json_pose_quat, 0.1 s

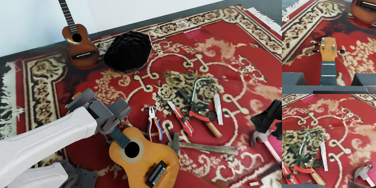R 337 -304 231, 74 2 -67, 1 -100 -2, 74. L 253 294 90, 37 72 -59, 90 -44 2, 27. Camera 124 53 654, 44 12 -89, 27 -96 0
{"right": {"position": [0.337, -0.304, 0.231], "rotation": [0.013, -0.914, -0.001, -0.405], "gripper": 0.074}, "left": {"position": [0.253, 0.294, 0.090], "rotation": [0.230, -0.755, -0.476, -0.389], "gripper": 0.027}}

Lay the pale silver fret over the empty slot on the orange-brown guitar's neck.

{"right": {"position": [0.337, -0.303, 0.231]}, "left": {"position": [0.252, 0.296, 0.090], "rotation": [0.231, -0.754, -0.475, -0.390], "gripper": 0.024}}
